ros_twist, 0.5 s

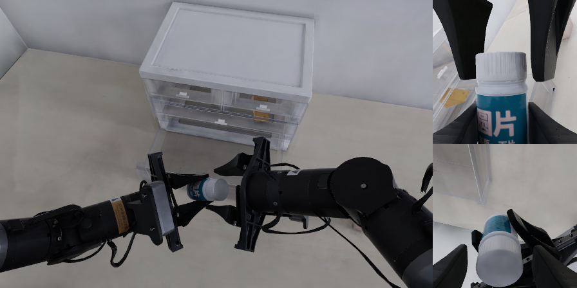R 274 -13 212, 13 74 -66, -98 0 -19, 54. L 282 19 182, 60 -75 -29, -73 -36 -59, 36. Camera 104 -43 634, 51 11 -85, 21 -98 0

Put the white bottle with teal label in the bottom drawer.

right_twist: {linear: {x: 0.002, y: -0.001, z: -0.001}, angular: {x: -0.01, y: -0.01, z: -0.01}}
right_gripper: {position: 0.054}
left_twist: {linear: {x: 0.000, y: 0.000, z: 0.000}, angular: {x: 0.00, y: 0.00, z: 0.00}}
left_gripper: {position: 0.000}
